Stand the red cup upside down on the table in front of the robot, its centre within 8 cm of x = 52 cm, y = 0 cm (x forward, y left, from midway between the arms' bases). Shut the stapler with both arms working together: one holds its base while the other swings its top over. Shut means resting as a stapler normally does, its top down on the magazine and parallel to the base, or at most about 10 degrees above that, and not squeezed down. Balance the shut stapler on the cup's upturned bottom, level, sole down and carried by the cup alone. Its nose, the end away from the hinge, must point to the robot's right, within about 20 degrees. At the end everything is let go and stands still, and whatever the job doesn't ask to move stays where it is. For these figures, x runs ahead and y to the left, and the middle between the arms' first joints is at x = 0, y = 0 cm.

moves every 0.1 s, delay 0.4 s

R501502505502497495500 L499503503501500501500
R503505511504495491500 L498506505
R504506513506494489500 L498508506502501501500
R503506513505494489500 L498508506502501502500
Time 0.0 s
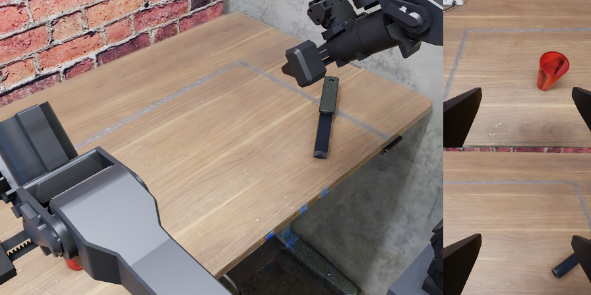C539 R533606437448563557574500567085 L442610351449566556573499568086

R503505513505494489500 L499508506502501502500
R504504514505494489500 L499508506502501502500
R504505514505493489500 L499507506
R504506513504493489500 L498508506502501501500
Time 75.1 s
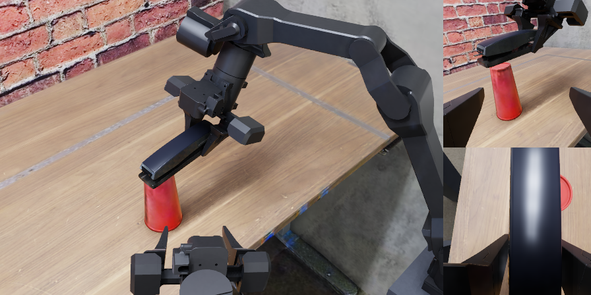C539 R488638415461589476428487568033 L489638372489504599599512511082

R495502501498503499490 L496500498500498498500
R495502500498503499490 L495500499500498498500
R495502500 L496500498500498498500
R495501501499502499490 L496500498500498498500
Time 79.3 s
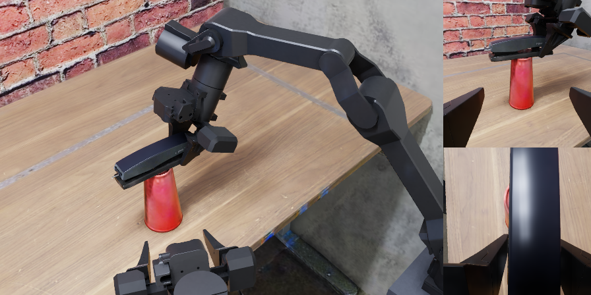C539 R480644416462589473442500582035 L482639368477509597597500524082

R500502499
hold
R505499503500500499504
R509497506
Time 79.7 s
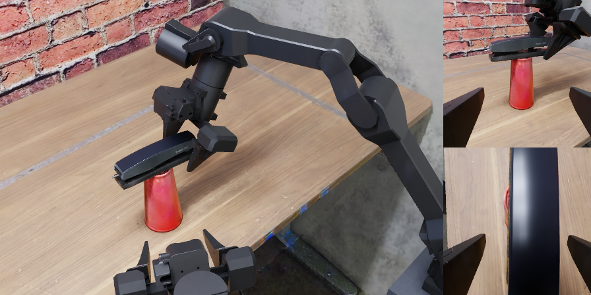C539 R480644416462589473442500582077 L482639368477509597597500524082

R512495508
R512495508
R512496508500501500500
R512497508
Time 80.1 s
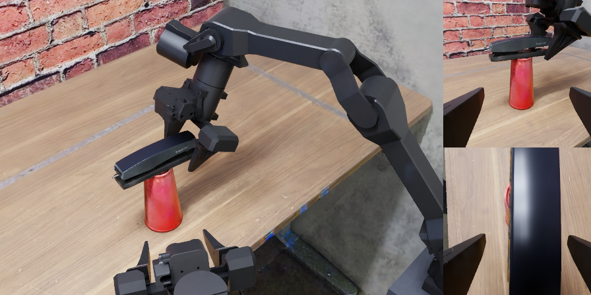C539 R481644417463589473442501582078 L482639368477509597597500524082

R511497507
R511495506500502500505
R512493503501503501505
R512493502501504501500
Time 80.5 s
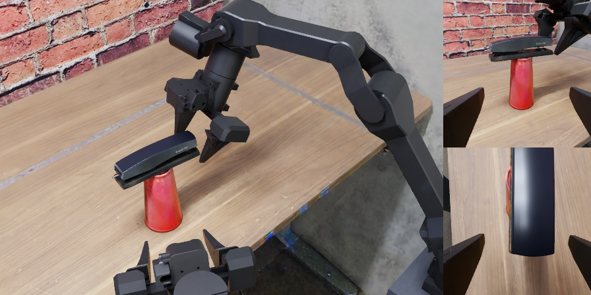C539 R485641420463589474443500582079 L482639368477509597597500524082

R513493502500504501500
R513494502500504500500
R512494502500503500500
R510494502500503501500
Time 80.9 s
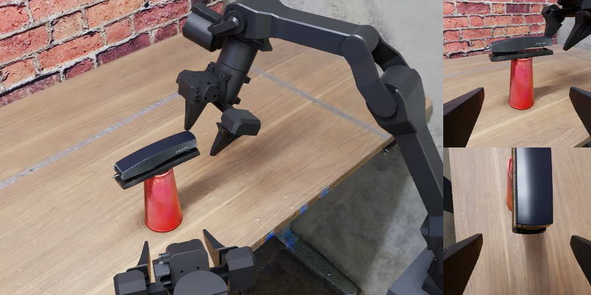C539 R490639422461589475445499584083 L482639368477509597597500524082

R507497502
R508496501500503500500
R511494501500504501500
R513492501500505501500
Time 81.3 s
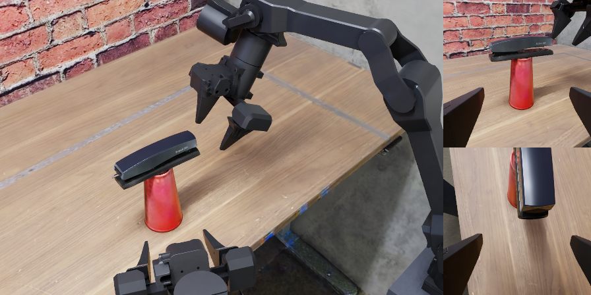C539 R495636423459588478450498586083 L482639368477509597597500524082

R512493501500505501500
R512493501500505501500
R513493500500505501500
R512493501500504501500
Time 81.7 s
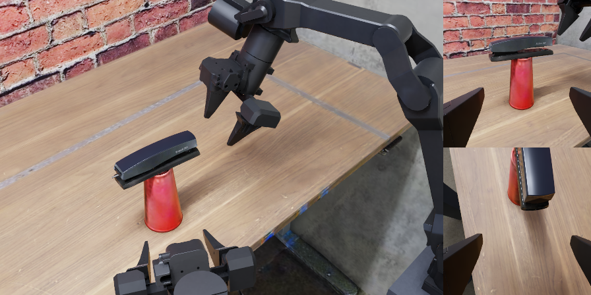C539 R499633424457588480454498589083 L482639368477509597597500524082

R507497501
R502500501
hold
hold
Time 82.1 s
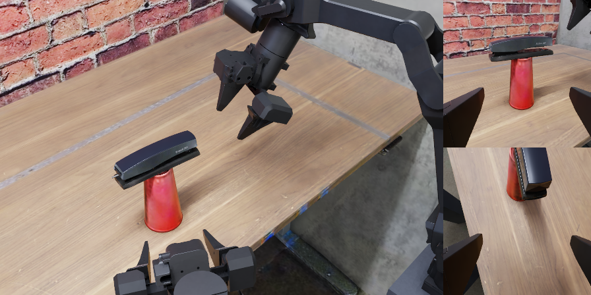C539 R503630424454587483460497592083 L482639368477509597597500524082

hold
hold
hold
hold
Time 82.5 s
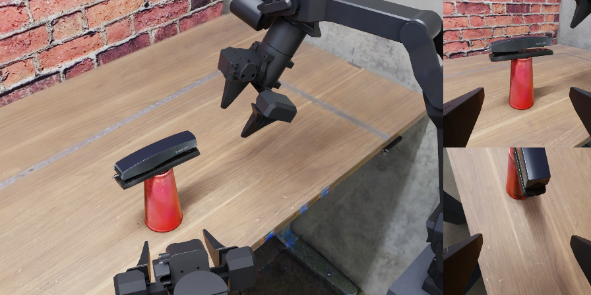C539 R505629424453587484461497592083 L482639368477509597597500524082

hold
hold
hold
hold
